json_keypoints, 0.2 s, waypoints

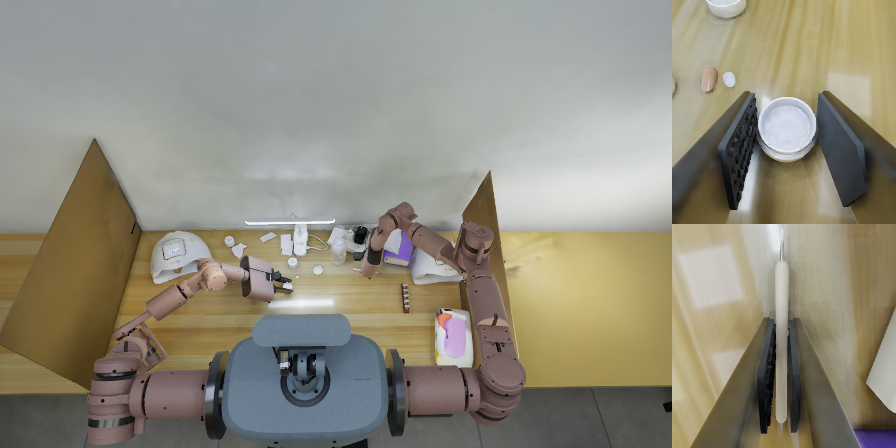R 521 -184 14, 3 13 -99, 98 -20 0, 6. L 453 96 23, 12 -70 -70, -99 -17 0, 33. Camera -182 -35 1380, 55 -3 -83, -2 -100 2
{"right": {"points": [518.2, -200.2, 132.5, 508.4, -181.7, 13.6, 534.2, -187.0, 13.5]}, "left": {"points": [438.4, 180.3, 107.4, 427.3, 91.8, 22.9, 479.2, 100.8, 23.1]}}

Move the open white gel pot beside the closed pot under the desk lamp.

{"right": {"points": [518.2, -200.2, 132.5, 509.5, -181.9, 13.6, 533.1, -186.8, 13.5]}, "left": {"points": [438.3, 180.4, 107.4, 430.2, 92.4, 22.9, 476.3, 100.3, 23.2]}}
